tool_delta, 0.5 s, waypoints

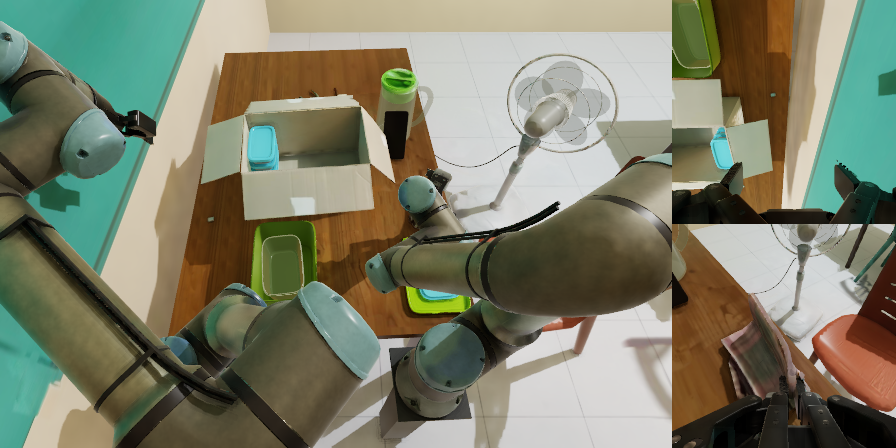R 272 861 634, 36 81 46, 81 -3 -58, 9. L -399 514 547, -5 88 48, -100 -1 -8, 88. Camera 950, 0 83 56, 100 0 0

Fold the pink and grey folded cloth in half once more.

R476485500497514472491
